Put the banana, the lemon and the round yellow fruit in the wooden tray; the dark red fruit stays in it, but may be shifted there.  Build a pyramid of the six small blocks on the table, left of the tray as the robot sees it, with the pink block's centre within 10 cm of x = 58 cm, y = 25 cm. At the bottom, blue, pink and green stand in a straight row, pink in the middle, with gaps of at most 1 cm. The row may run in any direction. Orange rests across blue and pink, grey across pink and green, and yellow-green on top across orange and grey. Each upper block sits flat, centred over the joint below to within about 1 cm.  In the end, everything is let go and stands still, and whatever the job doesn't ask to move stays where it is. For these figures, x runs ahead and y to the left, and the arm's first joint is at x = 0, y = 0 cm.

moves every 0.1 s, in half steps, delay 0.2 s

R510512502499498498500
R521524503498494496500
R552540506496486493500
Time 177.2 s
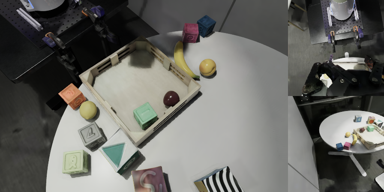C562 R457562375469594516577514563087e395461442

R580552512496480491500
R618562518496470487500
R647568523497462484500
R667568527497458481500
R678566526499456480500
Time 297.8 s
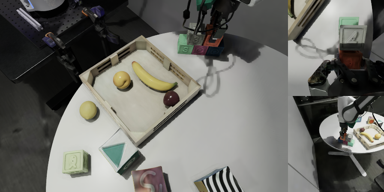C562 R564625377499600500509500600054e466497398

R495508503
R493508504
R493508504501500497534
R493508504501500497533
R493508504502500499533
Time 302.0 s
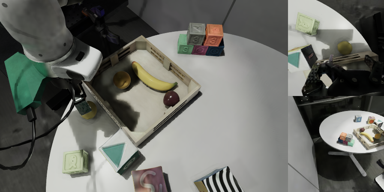C562 R459621311498600499452500588087e418475384

R502504495
R500500496
R500500496
R500500496
R500500496
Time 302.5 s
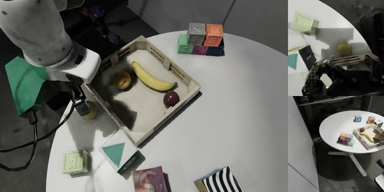C562 R459623311499600499451500587087e418476383

R500500496
R500500496
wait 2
R504500500
R505500502
R505500502
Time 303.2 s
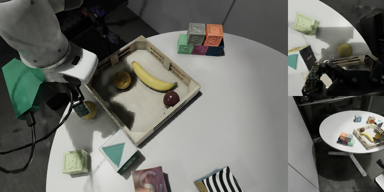C562 R458623310500600500450500586087e418476383

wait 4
R501512502
R501522502
R500538500
R500548500
R498556496
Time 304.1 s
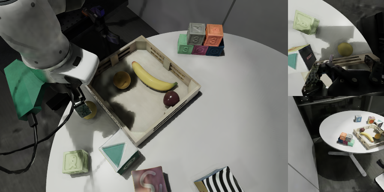C562 R459624311501600501450500586087e418477381

R496556496
R495542494
R496536493496500506500
R496528493496498506500
R496524493496498506500
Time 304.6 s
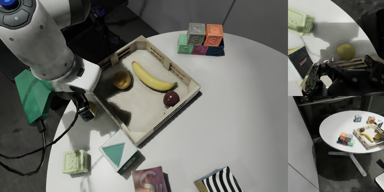C562 R459634311503600502451500587087e419482376

R496522496496500506500
R494522496496500506500
R493522495496500506500
R494522496496500506500
R496520496496500506500
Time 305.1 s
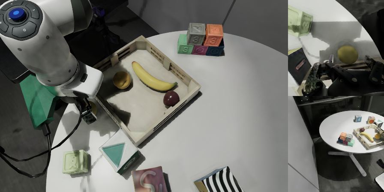C562 R459637311503600502450499587087e420484373

R496514496495500507500
R496508496495500507500
R496504496495500507500
R496500496496502506500
R494500496496502506500
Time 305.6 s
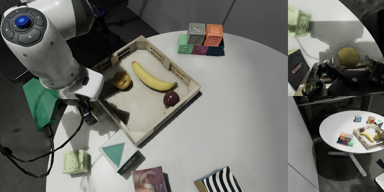C562 R459640311502600502450499586087e421486372

R494500496496502506500
R492500497496502506500
R493500499496502506500
R493500499496502506500
R493500499496502506500
R493500499496502506500
R493500499496500506500
R495500498
hold
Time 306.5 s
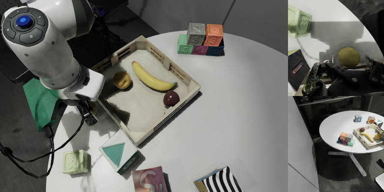C562 R459640311501600501450500586087e421486372

hold
hold
hold
hold
hold
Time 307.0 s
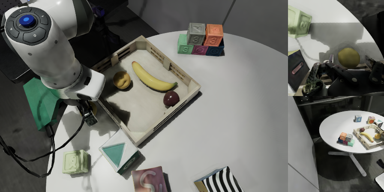C562 R459640311500600501450499586087e421486372

hold
hold
hold
hold
R498498501500500500460
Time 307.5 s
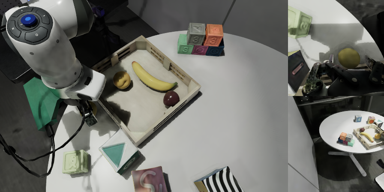C562 R459640310500600500450500587087e422486372

R498498501500500500460
R500498500500500500460
R501498502500500500460
R499500503500500500460
R499500503500500500460
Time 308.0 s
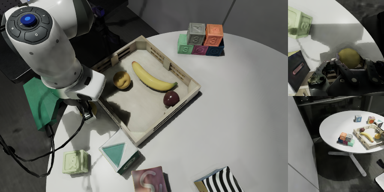C562 R459640310500600500450500587054e422486372

R499500503500500500460
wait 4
R499486503
R499474503
R500444504
R502416504
R513380509502504499490
R522354518504508500490
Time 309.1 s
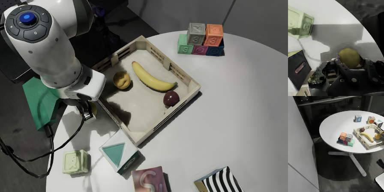C562 R460637309500600499450501586055e421484374

R563366525504516500490
R602388530506524499490
R635450534506528499490
R657504530508530498490
R652546523508530498490
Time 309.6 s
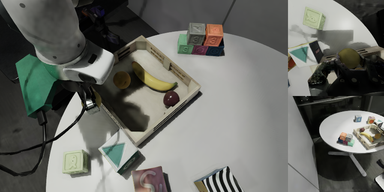C562 R469618309499600497456503590055e422477383

R637572511508528498490
R599586498509522500490
R573590489507516501490
R541582484504510500490
R521572483504504500490
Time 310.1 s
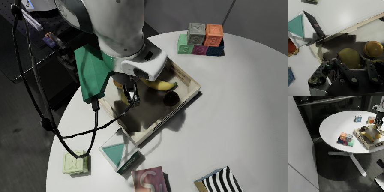C562 R494624314500600498471502596055e433483381

R510558484
R506546486
R507534488
R509526491
R510520493
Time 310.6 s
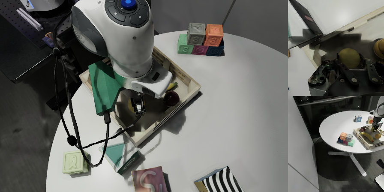C562 R497636313499600500474499597055e438491375

R508516494
R508512494
R507510492
R507508492
R507508492
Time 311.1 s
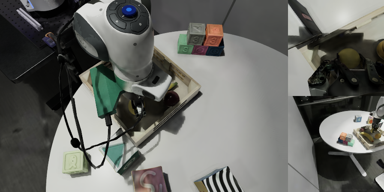C562 R497638313499600501474499597055e439493373

R508506494
R506506495
R506506495
R504506496
R504506496
R504506498
R504506498
R504506498
R504506498
R504506498
R504506498
R504506498
R502506499
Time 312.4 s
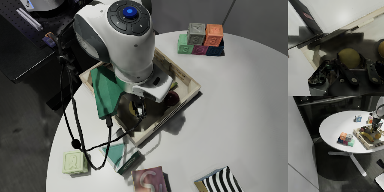C562 R498639312500600500474500597055e439494373

R501506502
R499506503
R499506503
R499506503500500500533
R499506503500500500533
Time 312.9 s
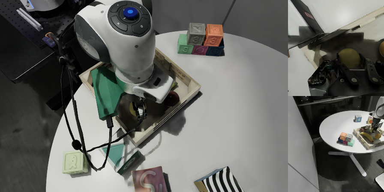C562 R498639312500600500474500597055e439494373

R499506503500500500533
R499504503500500500525
R500500500500500500511
R501496497
R501494497
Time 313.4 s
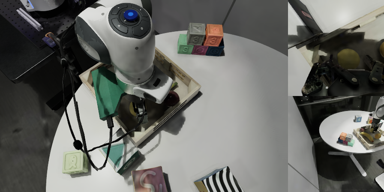C562 R498640313500600501474499597087e439494373

R499494498
R500494500
R498494501
R498494501
R498494501
R498480501
R498464501
R495434498
R490404498
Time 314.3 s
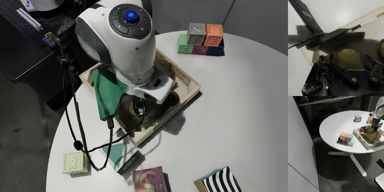C562 R499640312500600500474500597087e439494373

R463378478501504502500
R435362463503506501500
R404380440504508500500
R384406428506508499500
R376442421508506498500
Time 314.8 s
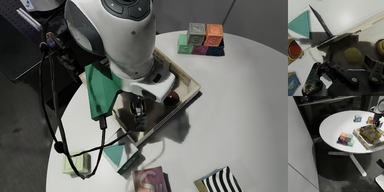C562 R494624303499600496477503597087e434489375

R379468417510506497500
R384486414509506496500
R391496409509506496500
R407508416509506496500
R422516423508506494500
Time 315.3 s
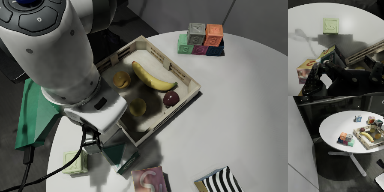C562 R469617284497600496483503599087e424486373

R445522438508504494500
R461524452510502493500
R480522472510500493500
R496520487508498494500
R504510498508498494500
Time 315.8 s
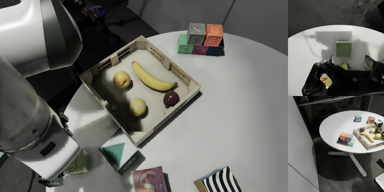C562 R455621271497600497488502599087e420492367

R507502505508496494500
R507494505505496493500
R508490507505496493500
R506490508505496493500
R506490508505496493500
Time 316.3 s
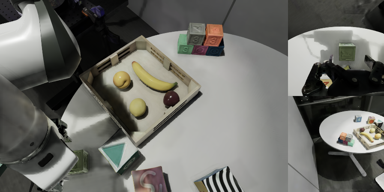C562 R455624270497600498488502599087e420495365

R506490508505496493500
R506490508505496493500
R506490508505498493500
R505490506506498495500
R501492506505498497500
R501492506
R502494508
R502494508
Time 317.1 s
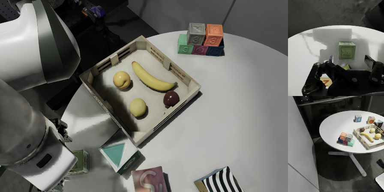C562 R456623270499600499487501599087e420495365

R502494508
R502508508
R502520508504496498500
R501538506
R503552505
R503546501
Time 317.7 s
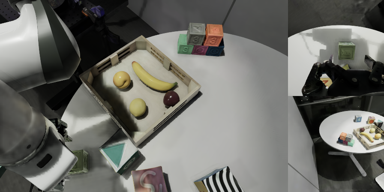C562 R456624271499600500487500599087e420495364

R504544494
R505538491
R504534489
R504532489
R501528488
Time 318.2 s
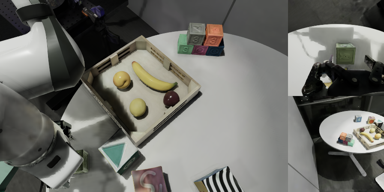C562 R456632272499600502486498599087e420499362

R501526488
R501526488
R501526488
R500522491
R500516491
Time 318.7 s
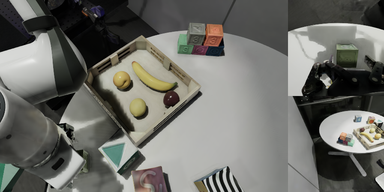C562 R456636272500600502487498599087e420501360

R500510491
R500506491
R499504489
R500504491
R500504496
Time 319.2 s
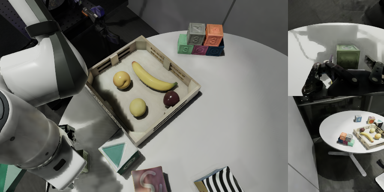C562 R456638272500600501486499599087e421502360

R500504496
R501504497
R501504497
R501504497
R501504497
R499504498
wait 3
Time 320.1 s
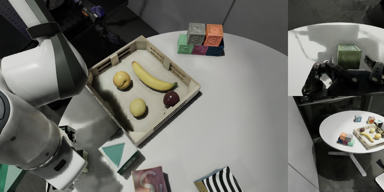C562 R456638271500600501486499599087e421503360

hold
hold
R499500498500498500460
R499500498500498500460
R499500498500498500460
R499500498500500500460
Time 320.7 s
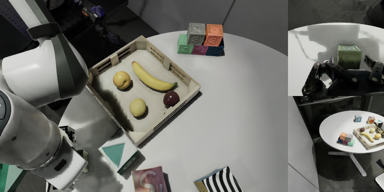C562 R456638271500600501486499599078e421503359

R498500501500500500460
R498500501500500500460
R498500501500500500460
hold
hold
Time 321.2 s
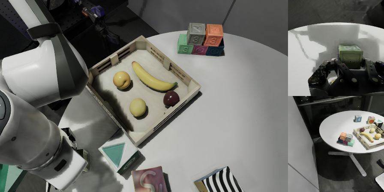C562 R456638271500600500485500599054e421502360

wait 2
R498486501
R498472501
R498440501
R499410503
R513372522
R526348548504502500490
R557346588504504500490
R579356624507508501490
R600382654507512501490
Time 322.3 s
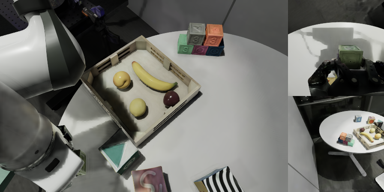C562 R459624269500600498484502599054e421496364

R611406671507514501490
R613430676505516502490
R613446676507516501490
R612456672504516500490
R609462667504516500490
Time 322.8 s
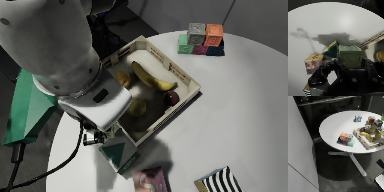C562 R481606290500600498487502599054e425482378

R610468664504518500490
R610472660504518498490
R611476657504516498490
R610480655502516499490
R611482653502516499490
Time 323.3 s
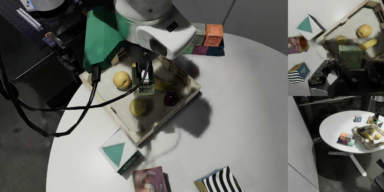C562 R508602321500600499493501600054e433476390

R610482651503516501490
R611484648501516502490
R611486644501516502490
R615490638501516502490
R617496634502514504490
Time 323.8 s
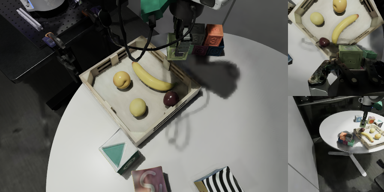C562 R531601349502600500500500600054e441476397

R609506618503514505490
R603512605503512505490
R585518581503512505490
R569520562500510504490
R545520538500510504490
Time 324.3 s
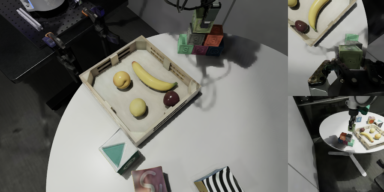C562 R552602372502600500504500600054e449479402

R528518524500508504490
R512510510501508506490
R504502503501506506490
R500496500500506504490
R498494501500506504490
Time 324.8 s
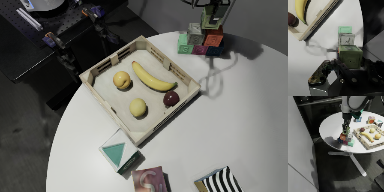C562 R558605377502600500506500600054e455483402

R497494504500506504490
R496496504500506504490
R496496504500506504490
R496496504500506504490
R496496504500506504490
R496496504500506504490
R497496504
R499496503
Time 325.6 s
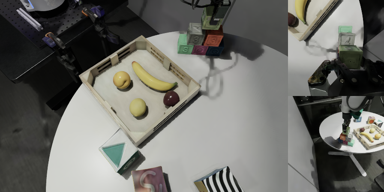C562 R558605377501600500507499600054e455484401

R499496503
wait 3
R498506501
R498510501
R498512501
R500518500
R500520500
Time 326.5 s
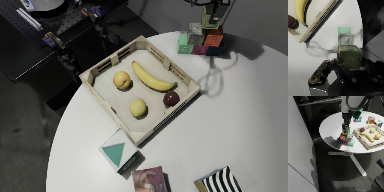C562 R558605378500600500509500600054e455484401

R502518499
R504520498
R505520497
R505518497
R508518498
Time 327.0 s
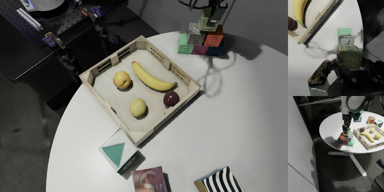C562 R557608378498600501509499600054e456485401

R510518497
R510518497
R510518497
R510516497
R510516497
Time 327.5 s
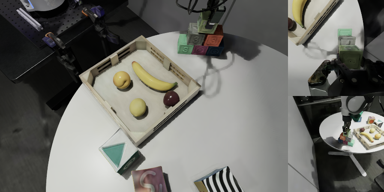C562 R556610378498600501509499600054e457486401

R510512497
R510510497
R510510497
R510510497
R510510497
R510510497
R508510498
R504510500
